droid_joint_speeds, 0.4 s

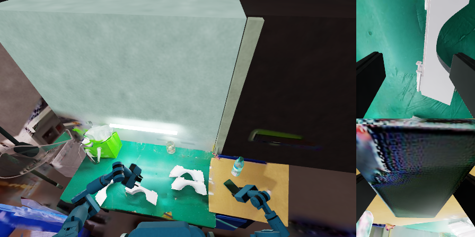R joints 104 -58 70 103 39 -75 -10, 417 -485 32, 40 25 -88, -56 83 -3, 71. L joints -127 -71 146 -116 -45 102 44, 459 239 162, 9 -23 -97, -90 39 -18, 55. Camera -45 -48 1334, 69 0 -72, -2 -100 -1

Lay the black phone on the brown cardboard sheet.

[0.04, -0.01, -0.03, 0.02, -0.02, -0.06, 0.05, 0.19, -0.01, 0.01, 0.01, 0.02, -0.03, 0.00, 0.13, 0.25]
